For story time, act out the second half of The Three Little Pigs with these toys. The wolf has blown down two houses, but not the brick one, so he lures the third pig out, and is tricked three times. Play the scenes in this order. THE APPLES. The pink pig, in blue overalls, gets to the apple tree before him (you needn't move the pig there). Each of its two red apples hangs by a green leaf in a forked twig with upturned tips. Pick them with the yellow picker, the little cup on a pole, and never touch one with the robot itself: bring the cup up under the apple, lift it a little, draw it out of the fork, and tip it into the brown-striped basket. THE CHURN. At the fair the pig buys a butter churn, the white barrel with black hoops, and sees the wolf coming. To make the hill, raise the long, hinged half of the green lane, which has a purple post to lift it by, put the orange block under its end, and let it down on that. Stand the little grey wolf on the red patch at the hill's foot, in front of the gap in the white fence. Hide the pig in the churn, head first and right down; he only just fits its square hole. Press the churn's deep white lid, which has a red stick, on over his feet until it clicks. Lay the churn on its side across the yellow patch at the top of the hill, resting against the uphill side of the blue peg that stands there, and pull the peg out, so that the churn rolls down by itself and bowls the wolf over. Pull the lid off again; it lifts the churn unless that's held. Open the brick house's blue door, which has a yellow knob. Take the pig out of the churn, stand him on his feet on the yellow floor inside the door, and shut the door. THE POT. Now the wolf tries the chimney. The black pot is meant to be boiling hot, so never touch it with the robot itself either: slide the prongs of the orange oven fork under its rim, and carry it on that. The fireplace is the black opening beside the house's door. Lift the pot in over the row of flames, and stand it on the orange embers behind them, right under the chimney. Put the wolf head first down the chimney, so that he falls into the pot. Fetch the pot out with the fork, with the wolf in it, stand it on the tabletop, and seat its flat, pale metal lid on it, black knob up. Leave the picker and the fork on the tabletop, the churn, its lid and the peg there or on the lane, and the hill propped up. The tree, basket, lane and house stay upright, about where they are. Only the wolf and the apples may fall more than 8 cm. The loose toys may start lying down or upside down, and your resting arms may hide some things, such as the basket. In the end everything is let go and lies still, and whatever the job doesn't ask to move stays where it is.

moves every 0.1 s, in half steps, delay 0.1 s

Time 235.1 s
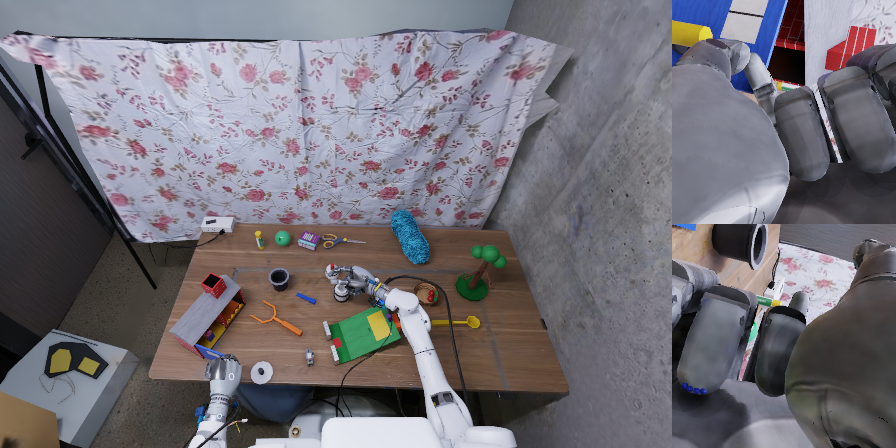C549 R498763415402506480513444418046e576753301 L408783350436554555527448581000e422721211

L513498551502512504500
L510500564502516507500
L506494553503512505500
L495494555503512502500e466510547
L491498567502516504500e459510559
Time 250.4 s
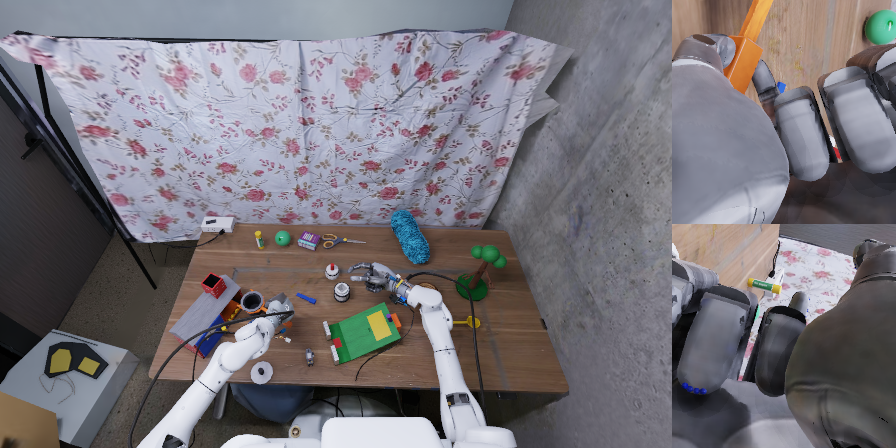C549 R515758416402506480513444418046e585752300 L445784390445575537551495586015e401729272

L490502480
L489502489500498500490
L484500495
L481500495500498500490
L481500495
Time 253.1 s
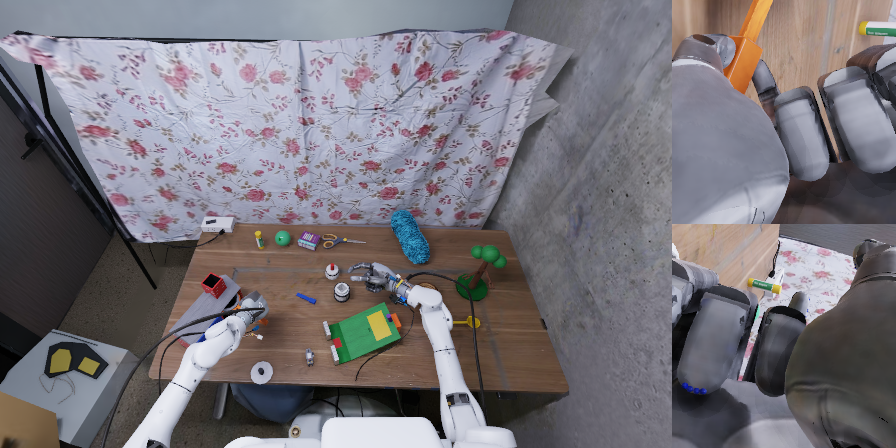C549 R515758416402506480513444418046e585752300 L421785395445576535548494587015e397722269

L460508522
L479518511
L491520505
L502522501
L502522501
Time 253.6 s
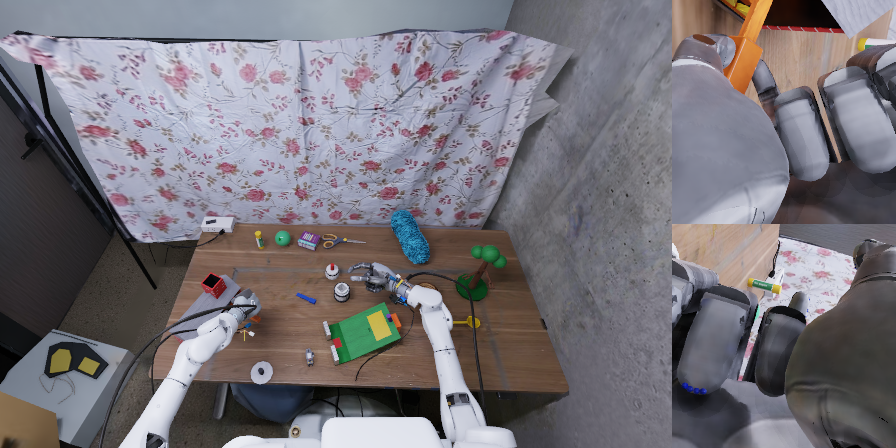C549 R515758416402506480513444418046e585752300 L415789397444575535548494587015e397722271

L503526502
L503530500
L519518492
L532506485
L553500475
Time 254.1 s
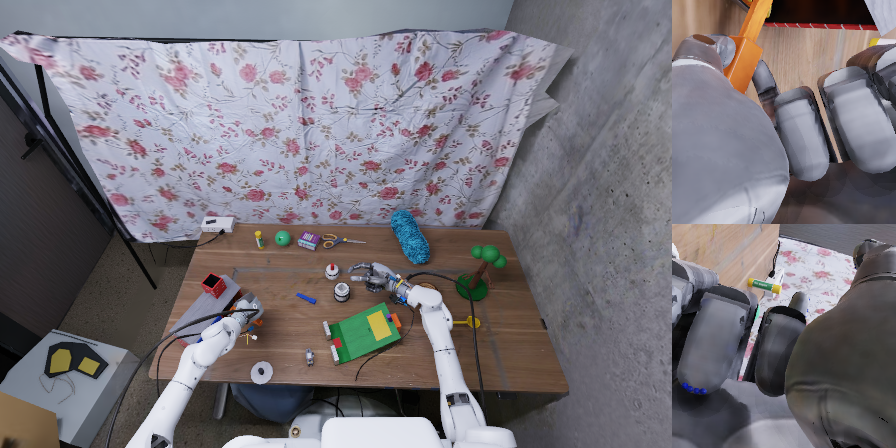C549 R515758416402506480513444418046e585752300 L418794396444575535548494588015e398724270

L563502466
L543500478
L539500480
L539498480
L546502477
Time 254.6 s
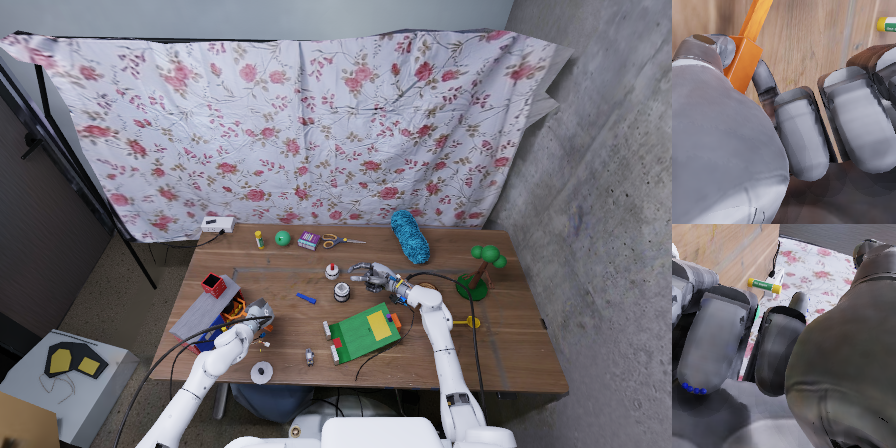C549 R515758416402506480513444418046e585752300 L429794391444575535548494588015e400727267

L527502485
L521500489
L521500489
L526500487
L521502489
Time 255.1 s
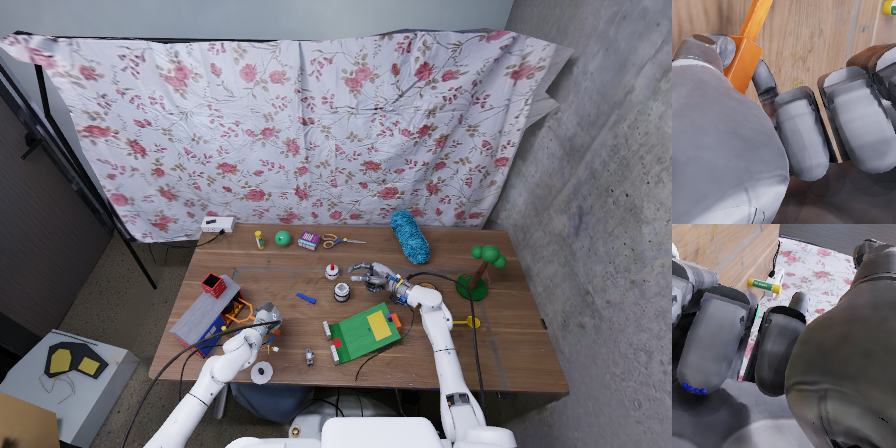C549 R515758416402506480513444418046e585752300 L435794387444575535548494588015e401728265

L517500491
L515500491
L516500492
L516500492
L512500494
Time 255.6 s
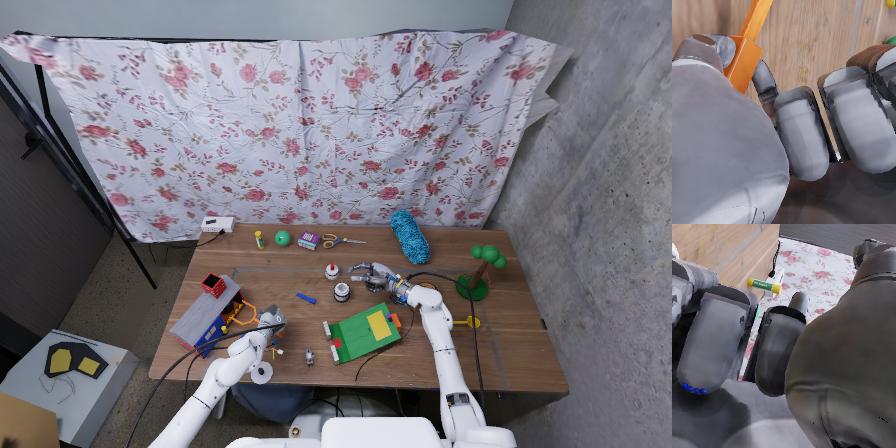C549 R515758416402506480513444418046e585752300 L438794386444575535548494588015e401729264

L504500498
hold
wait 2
L511520509502500501490
L519534518
L526538518
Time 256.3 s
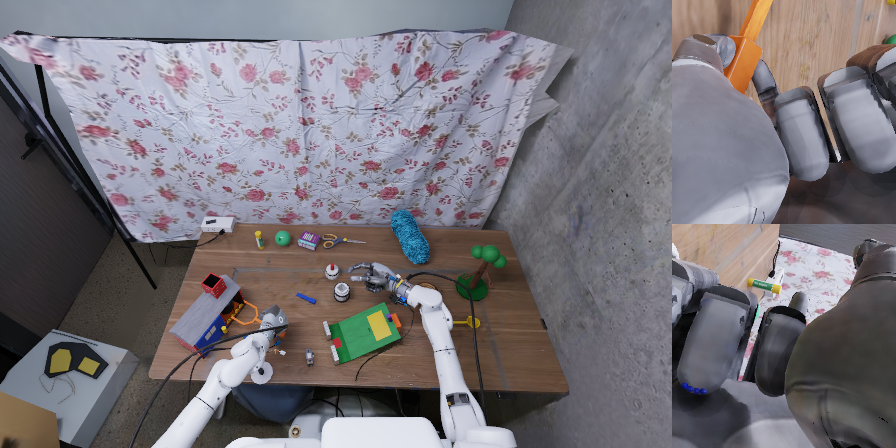C549 R515758416402506480513444418046e585752300 L440797386444574536548494588015e403731265

L521528519
L513514513
L507514508
L501514506
L502516501
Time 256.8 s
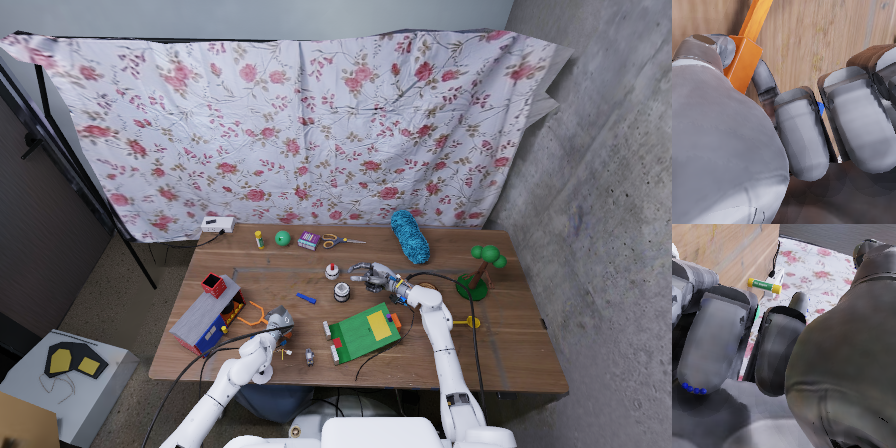C549 R515758416402506480513444418046e585752300 L443803389444575536548494587015e406735268

L502508501
L500508503
L499510504
L500514503
L500514503
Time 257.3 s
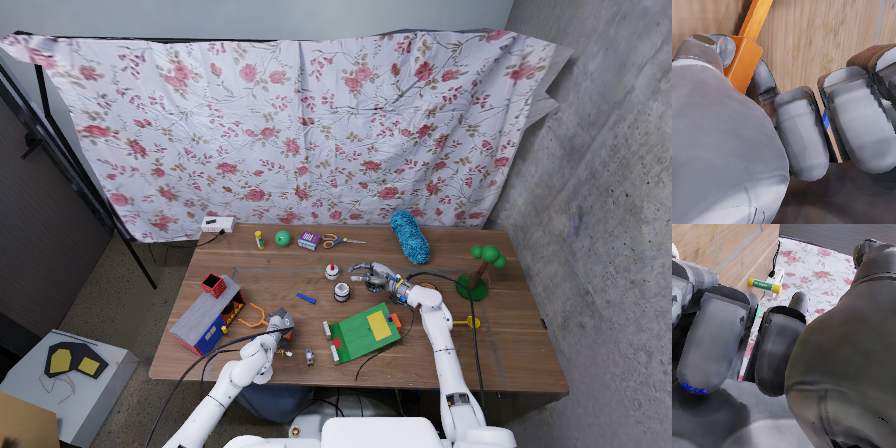C549 R515758416402506480513444418046e585752300 L443806389444575536548494587015e407736268

L500506503501500498529
L500500503501500498529
L500500500500500500520
hold
hold
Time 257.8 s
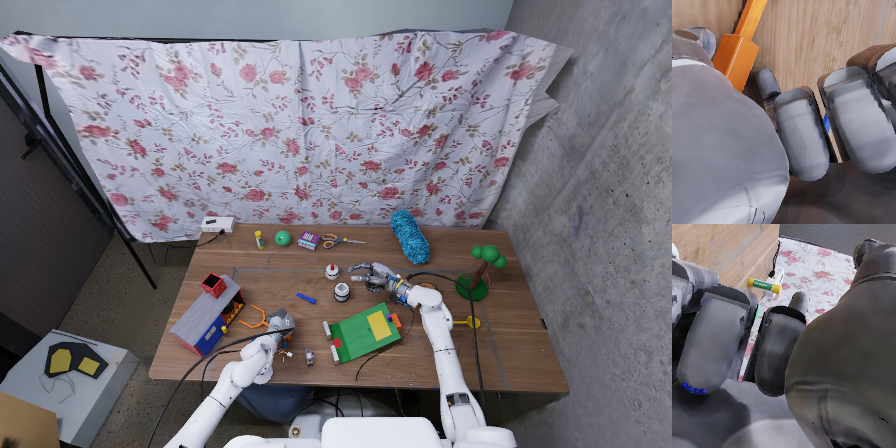C549 R515758416402506480513444418046e585752300 L443807390444575536548493587038e407736268

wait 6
L513468490
L525434481498504499500
L537438473495518496509
L533460465492530497509
L529484459492534497505
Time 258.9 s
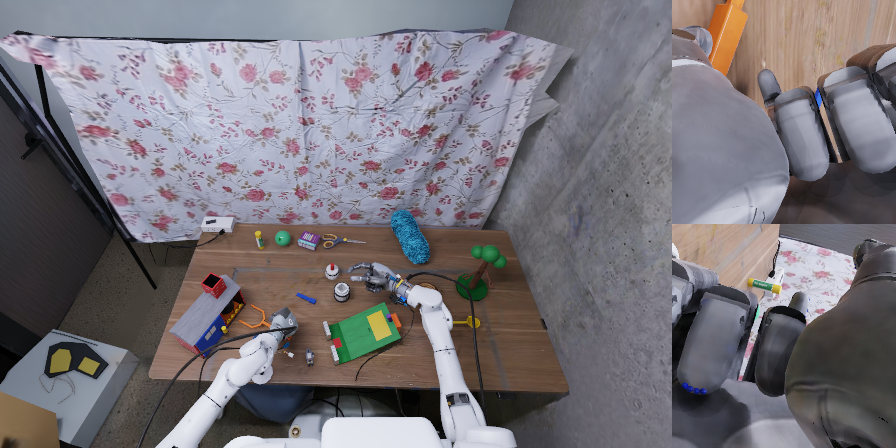C549 R515758416402506480513444418046e585752300 L450798383451578539557496582046e403731267

L525492461492534497500
L527498460490534497500
L525498461490532497500
L524498463490532497500
L526498464490534497500
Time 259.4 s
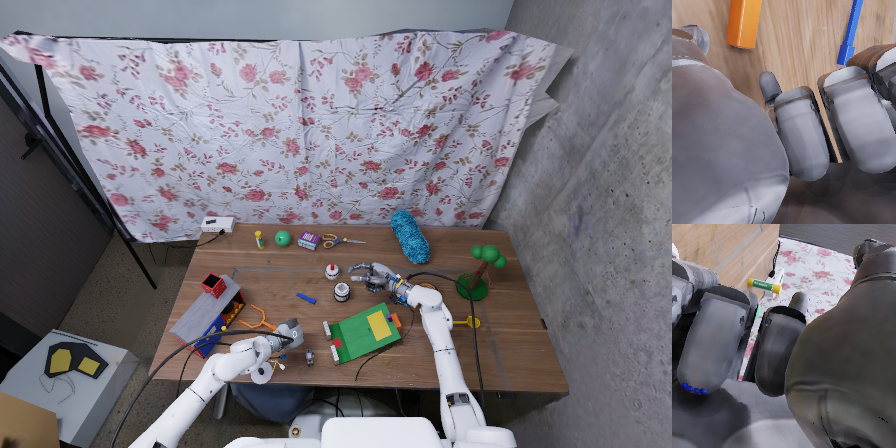C549 R515758416402506480513444418046e585752300 L458797374466583544578499563047e397722268

L525496469491534495500
L526496467491532495500
L512498481494518498500
L511498486496516499500e504510511
L516498480494520498500e507512513
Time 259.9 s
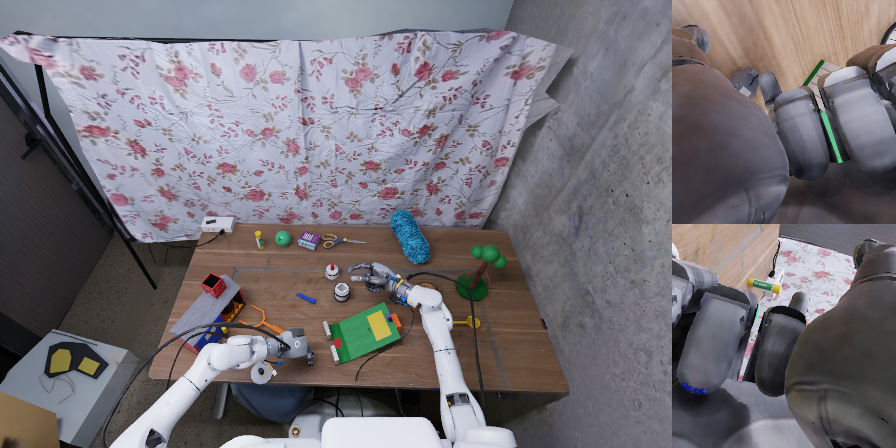C549 R515758416402506480513444418046e585752300 L464797365480587544591500541047e395717273

L522494482494520495500
L511496496498512496500
L508498496498510499500
L507498491498510499500
L510496490498510499500e505510507
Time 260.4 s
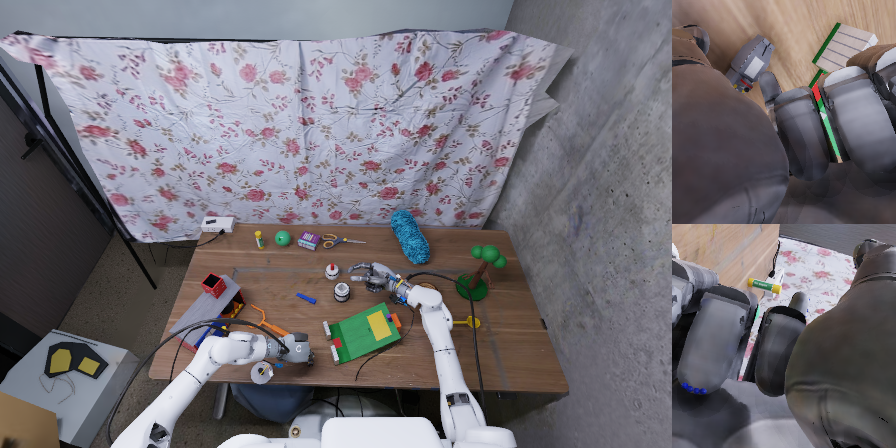C549 R515758416402506480513444418046e585752300 L468797361488590543596499529047e396718276

L507498491497510500500e507512508
L512496494497510498500
L509496495498510496500
L507498495498506499500
hold
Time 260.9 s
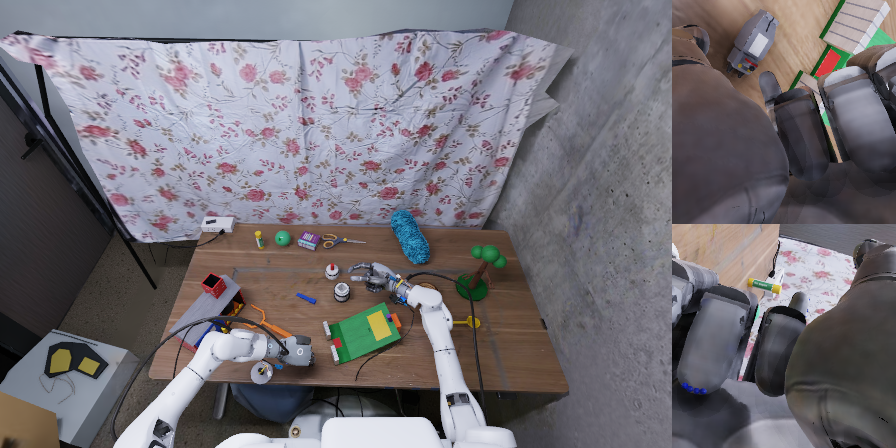C549 R515758416402506480513444418046e585752300 L470797358493591541598498520047e396719278

L502496501
L504496501
L502496501
L502498501
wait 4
L519512502496500499500
L538524504491498498500
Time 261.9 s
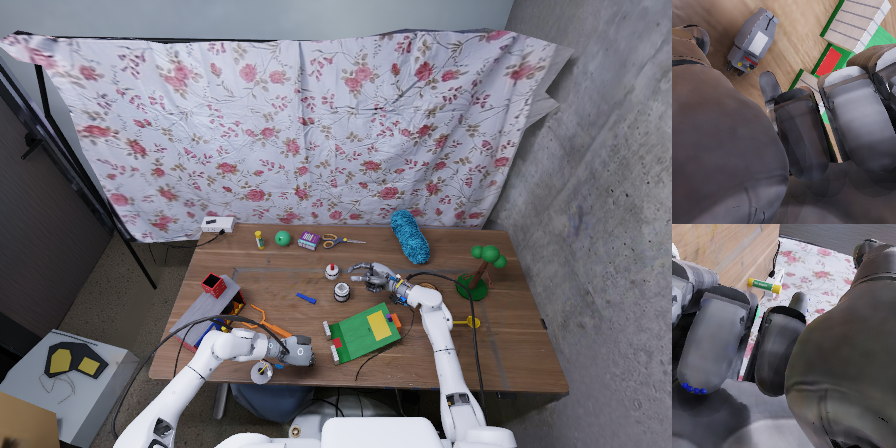C549 R515758416402506480513444418046e585752300 L471797358493591541598499520047e397720279

L539528508491498495500
L533530510492498497500
L516530512
L506526512
L499526512
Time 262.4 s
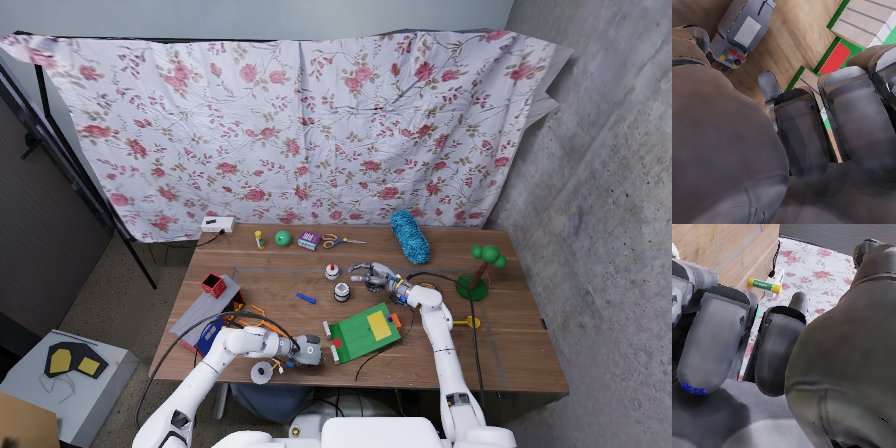C549 R515758416402506480513444418046e585752300 L478805360494593535598498521047e402728285

L499526512
L499516507500500500460e499498507
L500506503500500500460e496494505
L497502500500500500481
L497500500500500500484
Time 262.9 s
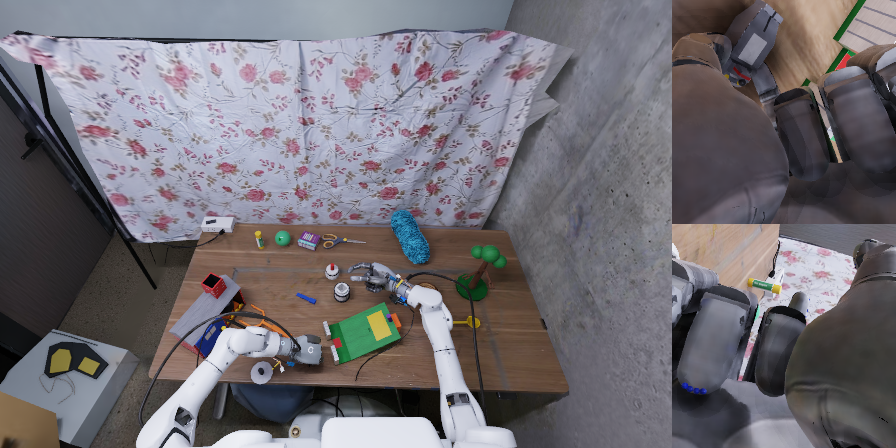C549 R515758416402506480513444418046e585752300 L478808361495593535598498521019e403728286

L496500502500498500484
L496502502500498500484
L497484500
L498466499
L499456502
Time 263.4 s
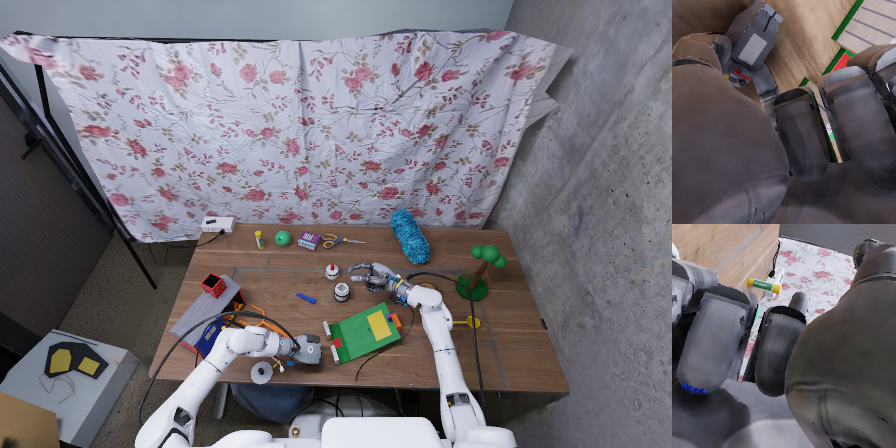C549 R515758416402506480513444418046e585752300 L478806361494594535598498522019e403728286

L498456503
L498472503
L499488504
hold
hold
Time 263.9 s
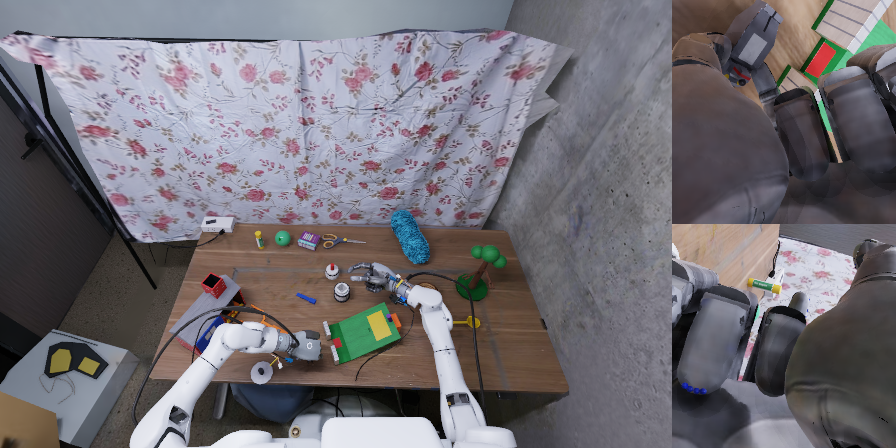C549 R515758416402506480513444418046e585752300 L477800361494594535598498522019e401725286

hold
L472480516513494510490
L444462532524488519490
L433454536528486522490
L434454532528486522490
L435456530528488522490
L434458529528488522490
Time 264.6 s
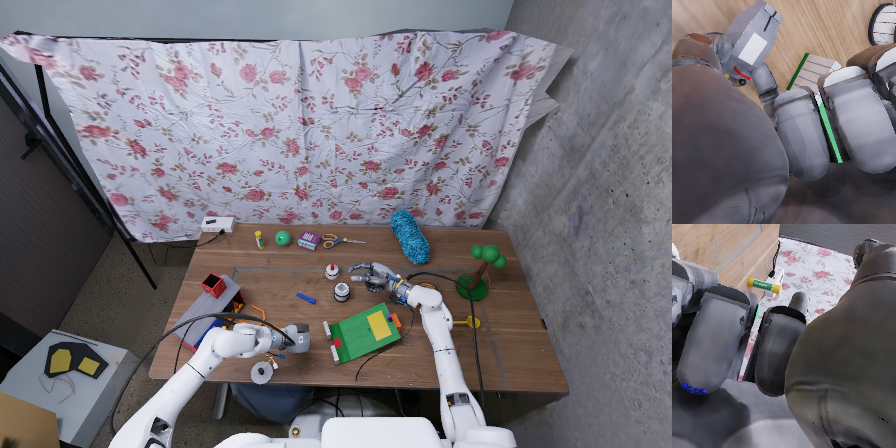C549 R515758416402506480513444418046e585752300 L461788371472579554594509534019e395717277

L434458529527486521490e496498453
L434456529527486521490e503514454
L437454532528484519490
L438454533528484519490
L438458530528486519490
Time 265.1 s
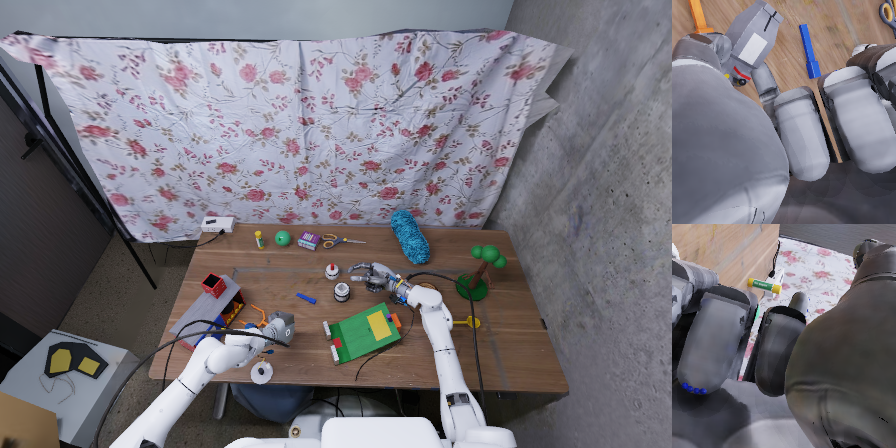C549 R515758416402506480513444418046e585752300 L444776381450555567585517549019e394715268

L437458532527486521490
L438460530525486520490
L438458533528486519490
L437460532528486519490
L438464530526486518490
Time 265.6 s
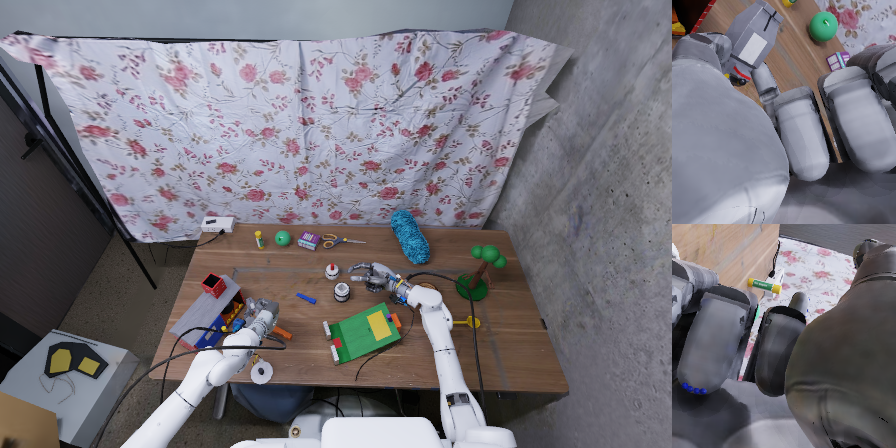C549 R515758416402506480513444418046e585752300 L426764391433525570574518564019e394716262

L438464530526484518490
L435466530525484520490
L437466532525486520490
L434464535527486521490
L434464535527486521490
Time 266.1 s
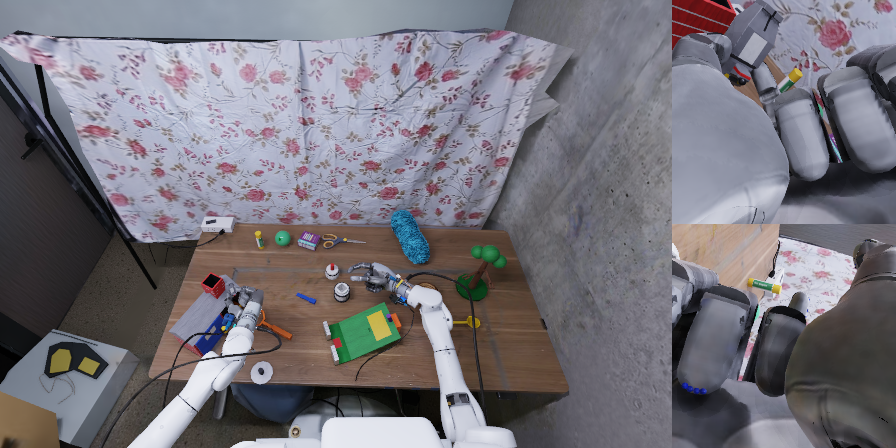C549 R515758416402506480513444418046e585752300 L409752400423493563562513578019e395718262

L436464536527486521490
L435462538527486521490
L433464539528486519490
L456488524517490511490
L481514511505494504490
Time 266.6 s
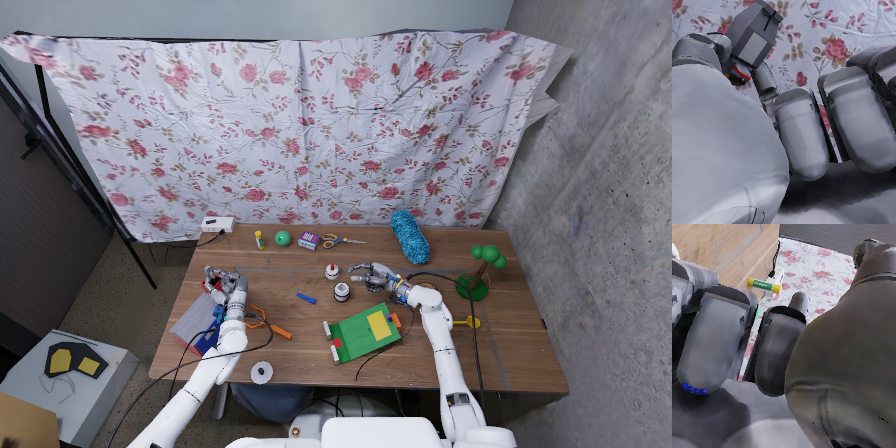C549 R515758416402506480513444418046e585752300 L394743408420467549551504586019e397722267

L493518505503498502490
L492514504
L489516504503498502490
L492512504
L496510502
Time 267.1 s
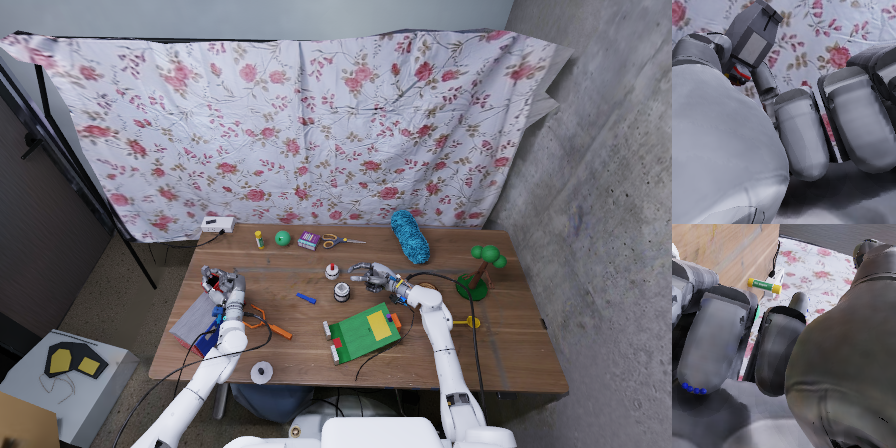C549 R515758416402506480513444418046e585752300 L392745409420464547550503587019e398724269

hold
hold
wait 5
L502508501504502501490
L502514501506506502490
L498520499503504502490
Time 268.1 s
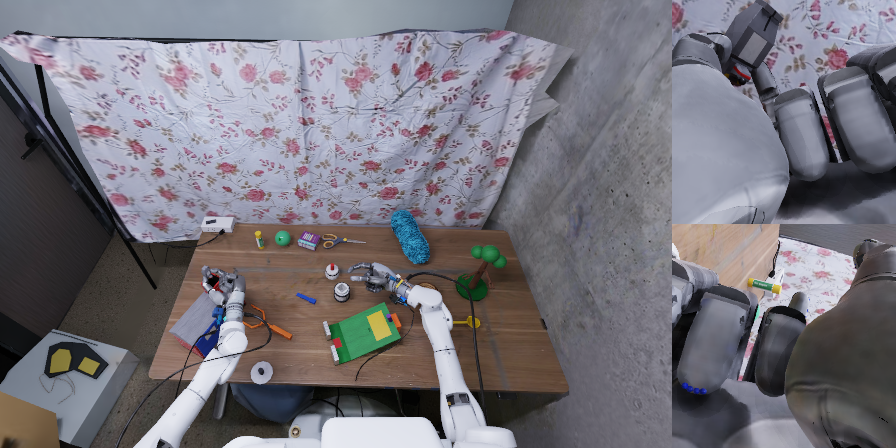C549 R515758416402506480513444418046e585752300 L392747410421462548551501586019e399726269

L497518498
L500520497
L500514500
L500508500500500500533e496494505
L498504499500500500533e495492503
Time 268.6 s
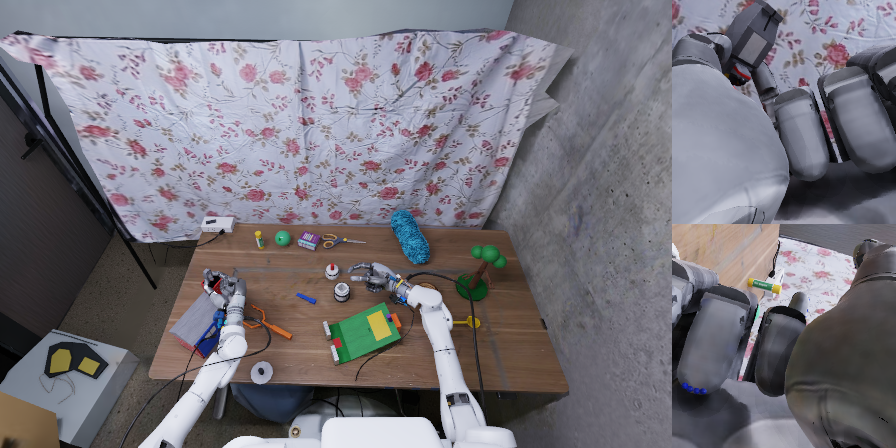C549 R515758416402506480513444418046e585752300 L392750410422461548552500586021e400727269

L498504499497500500523
hold
hold
hold
hold
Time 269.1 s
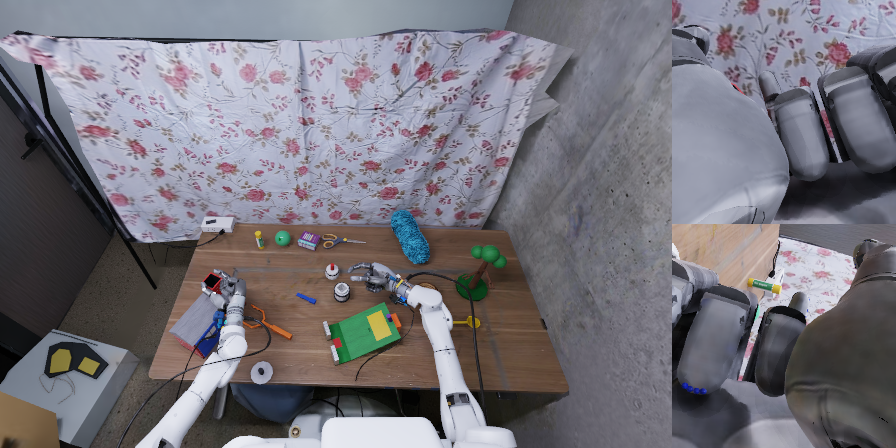C549 R515758416402506480513444418046e585752300 L392750410421461548552501586046e399726269

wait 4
L524488486501500498493
L545474472500500497493
L551472471498502496500
L549500473493502487500
L552528472487500474500
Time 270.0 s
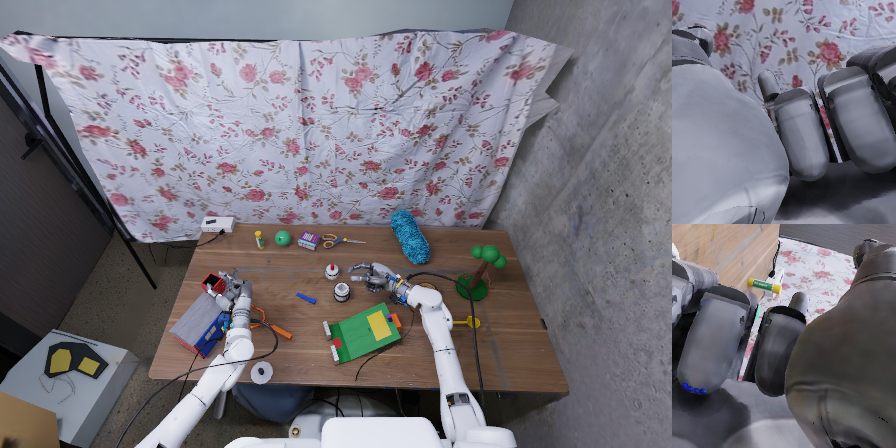C549 R515758416402506480513444418046e585752300 L399747405420465549552501586042e398725267

L539526480489500479500
L536528483489500479500
L537542478485498473500
L531530484490498480500
L530528485490498480500
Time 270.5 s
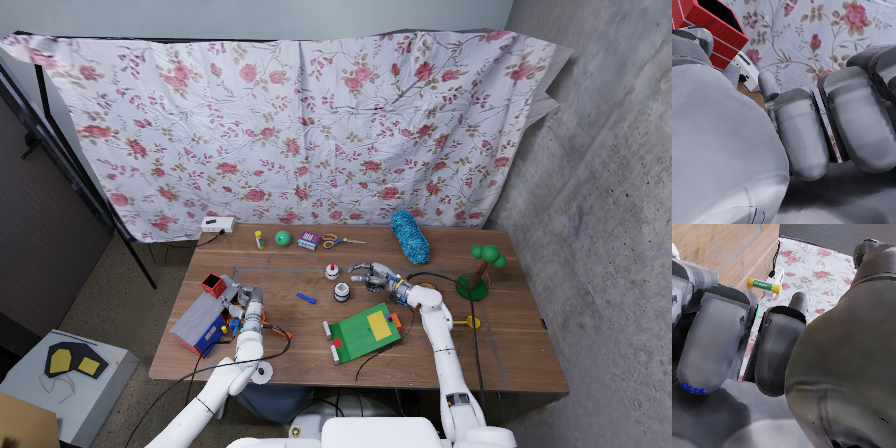C549 R515758416402506480513444418046e585752300 L410757399415490551551500586042e400727264

L538542481487498472500
L528526487492500481500
L527526488492498481500
L536544480485498473500
L528528487490498480500
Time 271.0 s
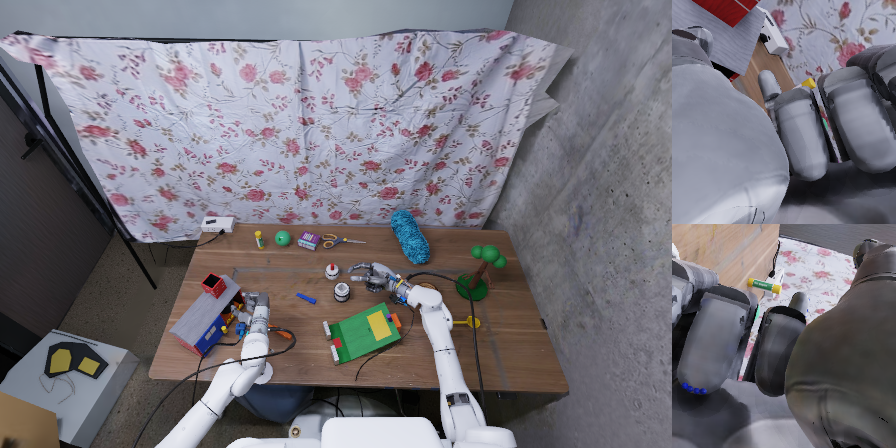C549 R515758416402506480513444418046e585752300 L418766395414511550550500586042e402730263

L527524488490498480500
L536540483485498473500
L527526488492498481500
L526526490490498480500
L536542483487498472500e507510501
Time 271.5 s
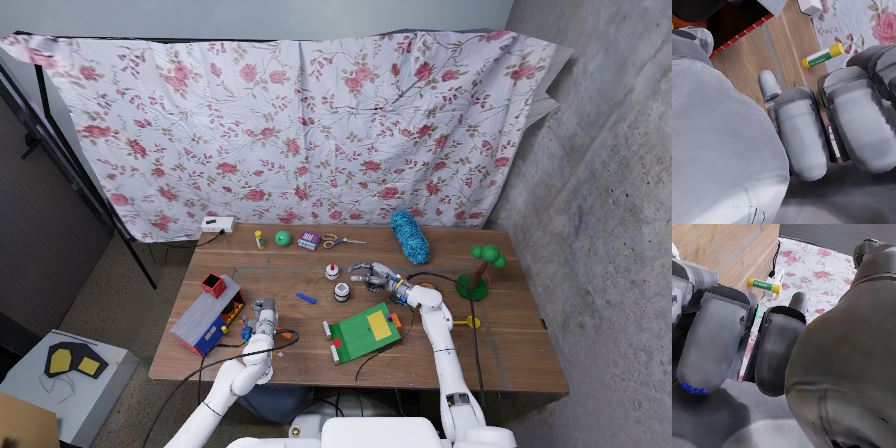C549 R515758416402506480513444418046e585752300 L427777390419536546549500587042e405734262

L523528490492498481500e504506501
L524530489489498481500
L538544481484498472500
L523530490490498480500
L519526492492498484500
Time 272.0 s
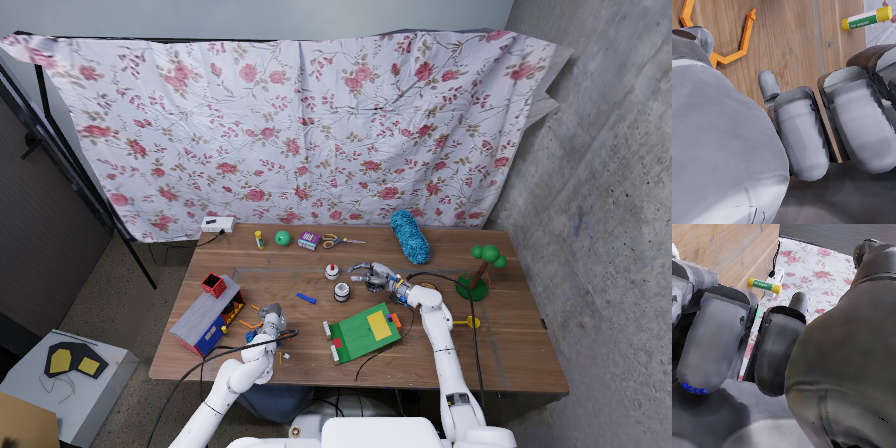C549 R515758416402506480513444418046e585752300 L435786386428556540548499587042e407737261

L526534487489498479500
L527534488489498479500
L511516496496498489500
L510512497496498492500
L512516494495498491500
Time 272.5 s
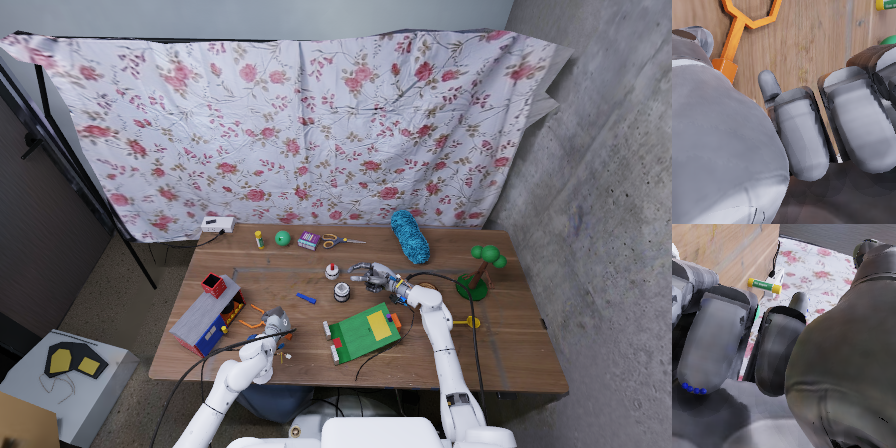C549 R515758416402506480513444418046e585752300 L440792383436569535548499588042e409739261

L512518494495498491500
L512514497495500491500
L511512499496500492500
L507510501498498493500
L507510498498498493500
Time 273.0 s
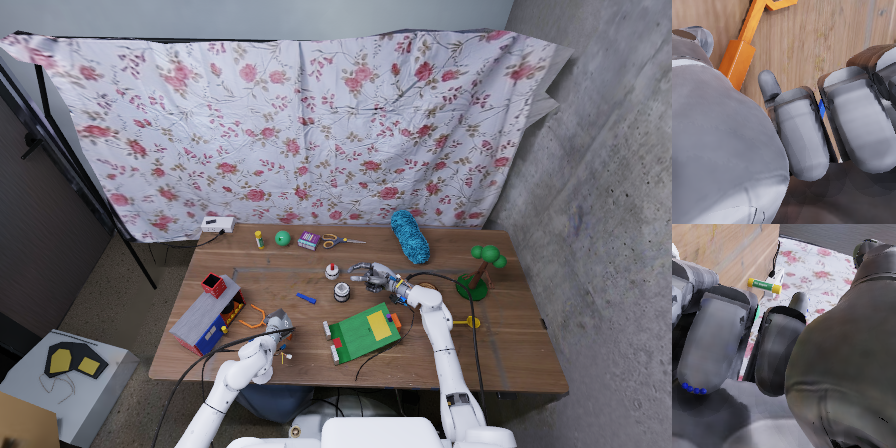C549 R515758416402506480513444418046e585752300 L443796381441574532547500588042e410740261

L510510497496498492500
L507508498497500495500
hold
hold
hold
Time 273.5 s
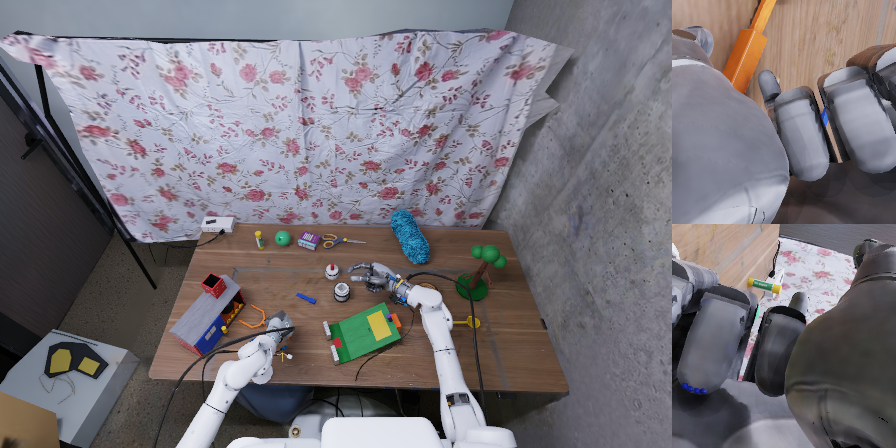C549 R515758416402506480513444418046e585752300 L444797381444577530547500588042e411741262

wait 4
L508512516
L514526534
L514532537501498498500
L508530532
L500528520
L492524514
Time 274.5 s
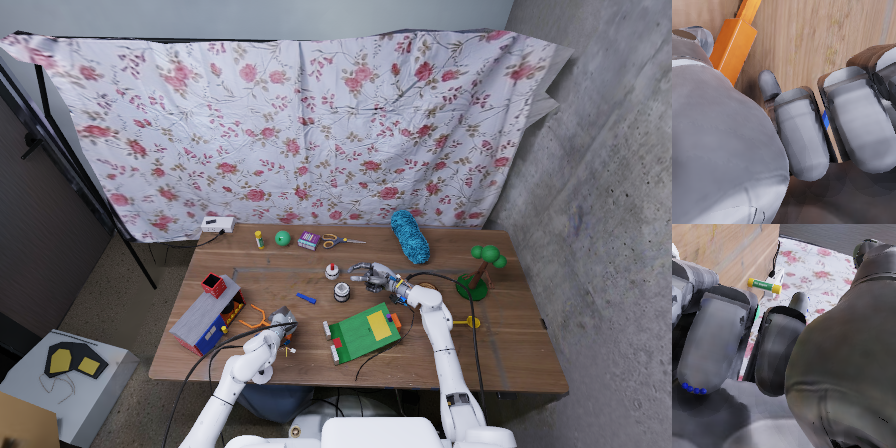C549 R515758416402506480513444418046e585752300 L446804387444577530546499589042e414743267

L487522510
L485522509
L489514504500500500460
L496504502500500500460
L499500502500500500489
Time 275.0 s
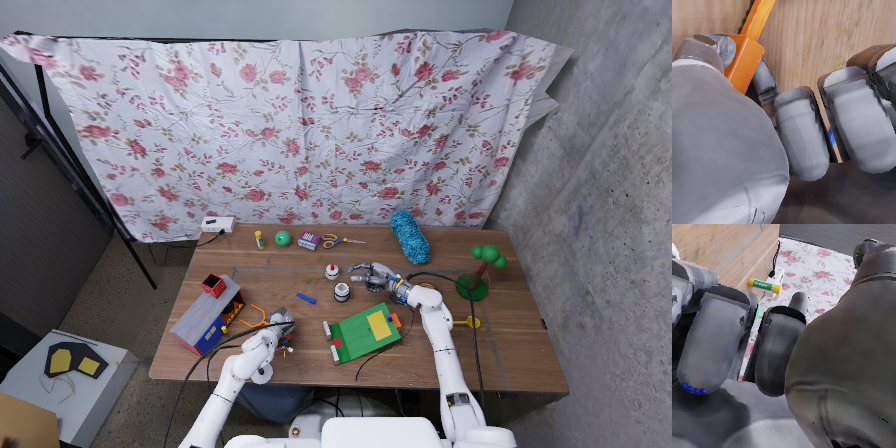C549 R515758416402506480513444418046e585752300 L444808390444577530546499589015e414744268

L498500499499500502489
L498500499499500502489
L500480500
L500460500
L499444504
